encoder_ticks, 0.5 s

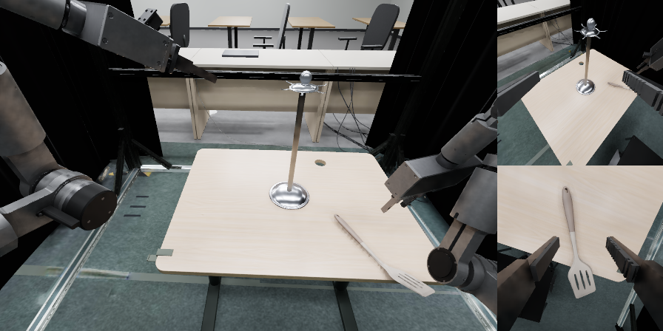R joints 159 -87 -75 -88 -11 142 -37, 551 -364 176, 25 7 -97, 29 -96 1, 53. L joints -165 -109 105 -109 -30 120 -13, 580 104 489, 60 -61 -51, -71 -70 0, 92. Torso joints 441. Base. Head 0 38. Camera 138 1 612, 80 0 -61, 1 -100 1
3854,1057,1199,1043,1919,3669,1628,53,165,810,3247,813,1710,3417,1897,92,441,0,0,2048,2048,2479

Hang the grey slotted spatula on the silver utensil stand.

3855,1057,1199,1043,1919,3669,1628,52,165,810,3247,813,1710,3417,1897,92,441,22,13,2048,2048,2478
